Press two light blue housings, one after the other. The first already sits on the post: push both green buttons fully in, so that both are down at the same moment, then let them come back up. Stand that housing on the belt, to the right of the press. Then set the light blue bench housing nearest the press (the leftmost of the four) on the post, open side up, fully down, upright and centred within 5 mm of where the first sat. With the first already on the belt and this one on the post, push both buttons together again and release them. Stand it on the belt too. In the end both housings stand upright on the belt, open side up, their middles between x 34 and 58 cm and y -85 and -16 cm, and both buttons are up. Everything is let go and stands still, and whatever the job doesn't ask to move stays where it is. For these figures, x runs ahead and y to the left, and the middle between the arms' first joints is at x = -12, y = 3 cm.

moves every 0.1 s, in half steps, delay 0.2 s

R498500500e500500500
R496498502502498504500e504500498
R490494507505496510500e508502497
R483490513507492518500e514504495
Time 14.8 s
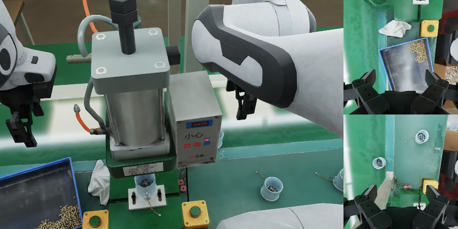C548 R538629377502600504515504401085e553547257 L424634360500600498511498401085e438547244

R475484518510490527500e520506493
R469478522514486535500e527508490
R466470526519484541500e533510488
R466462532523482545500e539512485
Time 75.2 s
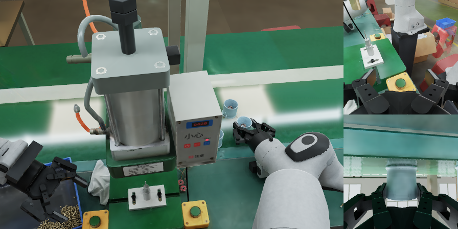C548 R561697421476532591403501474049e630616292 L446669332580553473468500405085e418540280

R506502524504502502536
R506502524502502502536e500490526
R503500520502502502528e500486526
R499496514502500500519
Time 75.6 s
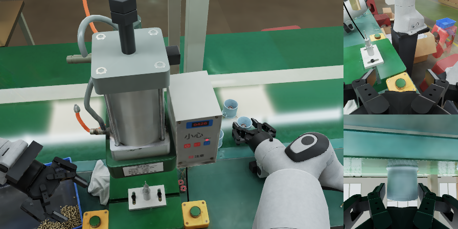C548 R562697422476532592403501474062e630617292 L446669332580553473468500405085e418540280

R498494506500500500510
R502496498
R506496494
R508496494
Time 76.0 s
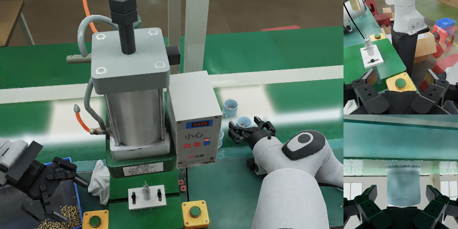C548 R561698425476530592403500475085e630617295 L446669332580553473468500405085e418540280

R506496494
R502494494
R498494494
R494494496
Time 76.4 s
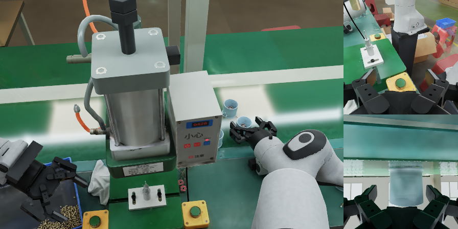C548 R562698424477531592403500475085e630615296 L446669332581553473468500405085e418540280

R494480498
R496468500
R502450496
R507436490
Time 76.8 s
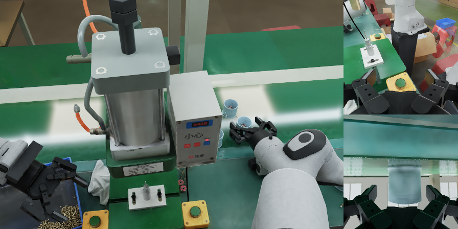C548 R561697424476531592403500475085e630614295 L446669332581553473468500405085e418540280

R516420465
R522408440
R523414428
R525422424
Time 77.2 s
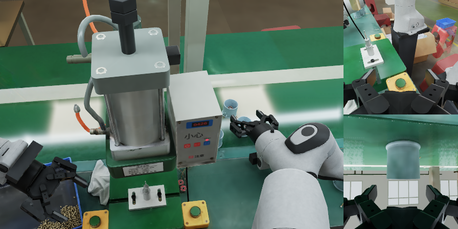C548 R561688424476529593403500475085e629608292 L446669332581553473468500405085e418540280

R519450445
R512472465
R503488484
R500494496
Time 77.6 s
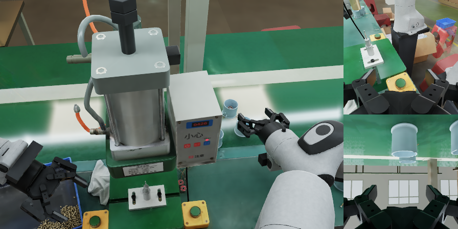C548 R564677415477530593403501476085e626600281 L446669332581553473468500405085e418540280

R500496500
R502496502
R504496502
R504496502
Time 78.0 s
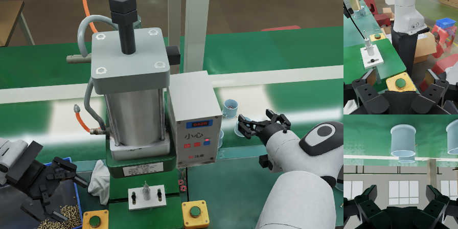C548 R564676413477531592403501475085e626598279 L446669332581553473468500405085e418540280

R506498502
R508500501
R506500502
R504500502e500498500
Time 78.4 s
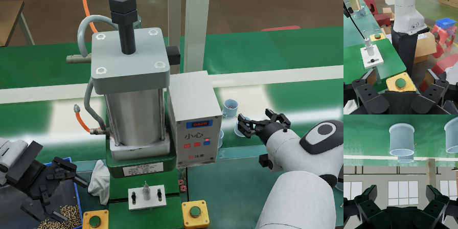C548 R564676413476531592403500475085e626598279 L446669332581553473468500405085e418540280

hold
hold
hold
hold
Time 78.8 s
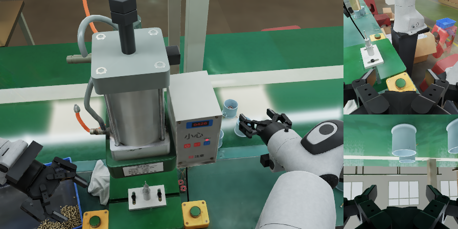C548 R565676413476531592403500475085e626598279 L446669332581553473468500405085e418540280

hold
hold
hold
hold
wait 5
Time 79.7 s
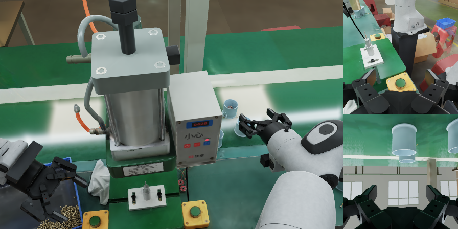C548 R565676413476531592403500475085e626598279 L446669332581553473468500405085e418540280

done
